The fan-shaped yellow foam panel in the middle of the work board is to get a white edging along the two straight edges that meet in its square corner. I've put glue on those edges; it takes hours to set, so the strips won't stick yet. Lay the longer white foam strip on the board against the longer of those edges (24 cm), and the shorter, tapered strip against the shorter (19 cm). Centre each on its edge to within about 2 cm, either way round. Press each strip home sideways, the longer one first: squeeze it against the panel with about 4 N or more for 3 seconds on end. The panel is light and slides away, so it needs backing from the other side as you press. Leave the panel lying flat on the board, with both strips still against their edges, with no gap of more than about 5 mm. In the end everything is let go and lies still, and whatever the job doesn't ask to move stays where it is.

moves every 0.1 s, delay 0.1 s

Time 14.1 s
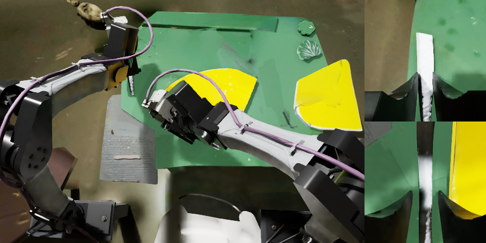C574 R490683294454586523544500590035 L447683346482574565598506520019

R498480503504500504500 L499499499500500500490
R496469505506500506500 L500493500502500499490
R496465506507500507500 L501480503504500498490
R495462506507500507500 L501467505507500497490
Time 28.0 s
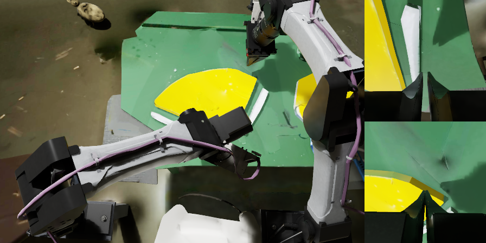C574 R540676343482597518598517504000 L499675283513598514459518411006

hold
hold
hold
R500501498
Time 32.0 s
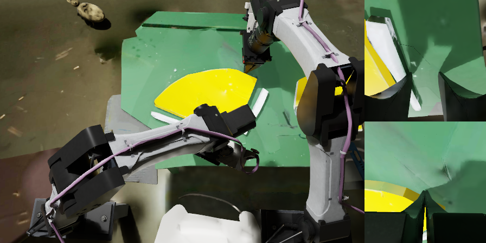C574 R539685341483598510599517502000 L498684285502600509457509410035

R498512494497499500500 L499511501
R498512494497499500500 L499511501
R498513494496499500500 L499511501
R498512494496499500500 L499511501
R498512494497499500500 L499511501
R498512495497499500500 L499511501
R498512494496499500500 L501512504499500501506
R498512494497499500500 L503513506500500500506
R498512495497499500500 L503513506
R498512494497499500500 L502513505499500501507
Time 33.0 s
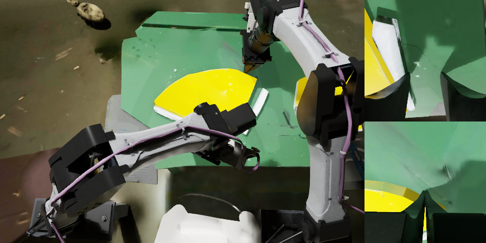C574 R539685341483598510599517502000 L499684286503600509458509410041

R498512494497499500500 L502513506499500501507
R498512494497499500500 L502513506498500501510
R498513493496499500500 L502513506498501501509
R497513492495499500500 L503513507499501501513
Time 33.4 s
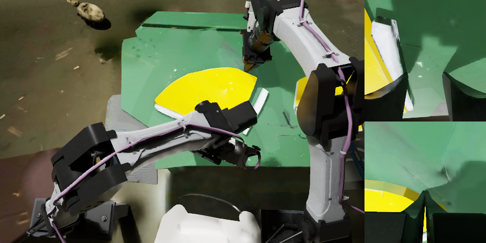C574 R539684342484598512599516502000 L499684287502600508458509410049

R496513489494499500500 L503513507499501501510
R496512491495499500500 L503513508500501501507
R495513490495499501500 L503513509
R495512490495499501500 L503512509
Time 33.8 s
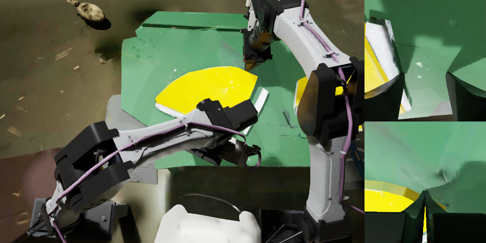C574 R540684343484598513599516502000 L499684287501600506458506410056

R495513490495499501500 L503512509
R495513489495499501500 L503512509
R495512489494499501500 L503512509
R495513488494499501500 L503512509
R495513490495499501500 L503512509
R495512490495499501500 L503512509
R495513489494499501500 L503512509
R495513489494499501500 L503512509
R495512490495499501500 L503512509
R495513490495499501500 L503512509
R495512490495499501500 L503512509
R495513489494499501500 L503512509
R495513489494499501500 L503512509
R495513490495499501500 L503512509
R495512490495499501500 L503512509
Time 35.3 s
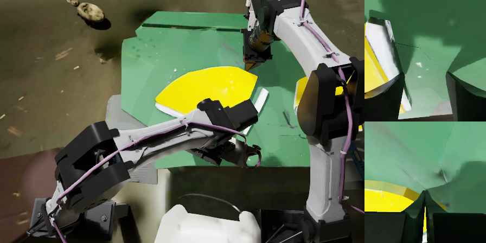C574 R540684343484598513599516502000 L499684287501600506458506410057

R495512489495499501500 L503512509
R495513489494499501500 L503512508
R495513489494499501500 L503512509
R495513490495499501500 L503512509
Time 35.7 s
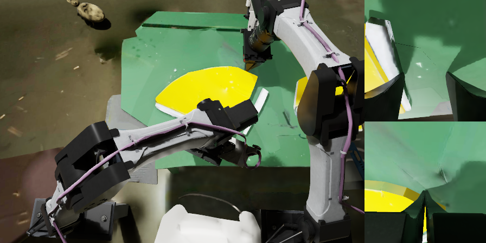C574 R540684343484598513599516502000 L499684287501600506458506410057

R495512490495499501500 L503512509
R495513489495499501500 L503512509
R495513489494499501500 L503512509
R495513488494499501500 L503512509
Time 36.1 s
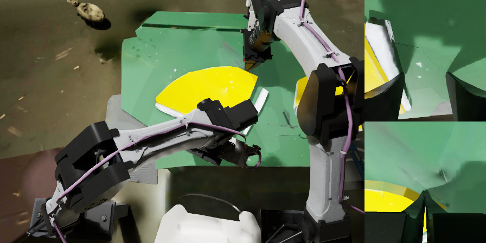C574 R540684343484598513599516502000 L499684287501600506458506410057

R495512489495499501500 L503512509
R495512490495499501500 L503512509
R495513488494499501500 L503512509
R495513489494499501500 L503512509
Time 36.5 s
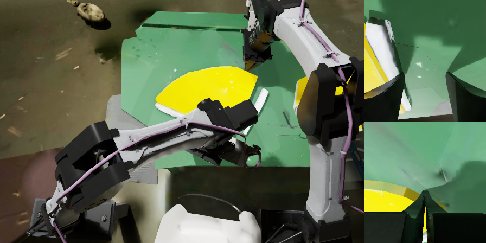C574 R540684343484598513599516502000 L499684287501600506458506410057

R495513489495499501500 L503512509
R495512490495499501500 L503512509
R495513489494499501500 L503512509
R495512488494499501500 L503512509
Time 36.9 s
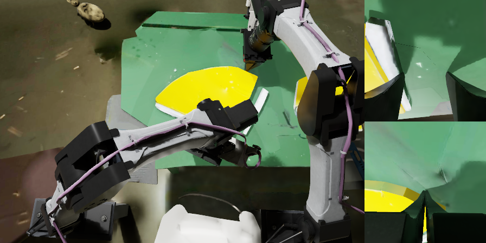C574 R540684343484598513599516502000 L499684287501600506458506410057

R495512490495499501500 L503512509
R495513490495499501500 L503512509
R495513490495499501500 L503512509
R495513489494499501500 L503512509
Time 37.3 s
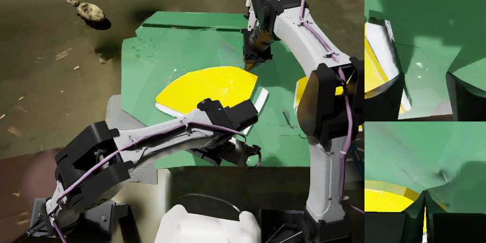C574 R540684343484598513599516502000 L499684287501600506458506410057

R495512488494499501500 L503512509
R495513490495499501500 L503512509
R495513490495499501500 L503512509
R495513489495499501500 L503512509
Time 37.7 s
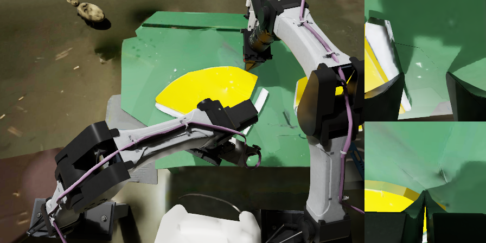C574 R540684343484598513599516502000 L499684287501600506458506410057

R498512492496499500500 L500511503500500501500
R501511496497500499500 L496510497499500503500
R503509502500501499500 L496507495499500502486
R506507509503501498500 L496504492500500501486
R509502515507501497500 L496499491501500499490
R511497522510502497500 L496494490502500498500
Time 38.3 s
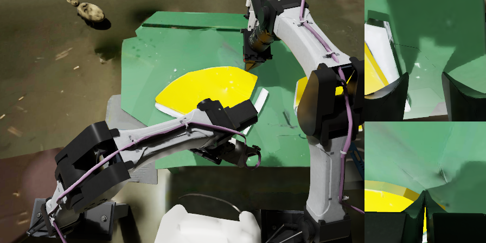C574 R540684343484598514599516502000 L499684286501600505458505410045

R511491521511502497500 L499482493503500495500
R500500500500500500500 L500500500500500500500
R500500500500500500500 L500500500
R501500498 L502499499
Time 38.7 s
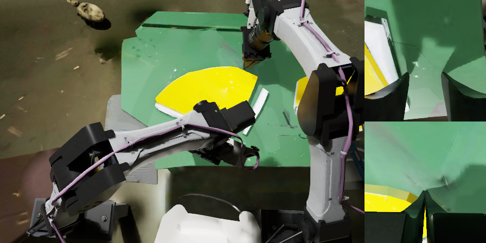C574 R539684345483597517598517503000 L498684286502600506458507409044

R502500500 L502499498
R502500499 L502499498
R505504504501501498500 L500501493500501500484
R508507509503501497500 L497503489500501501484
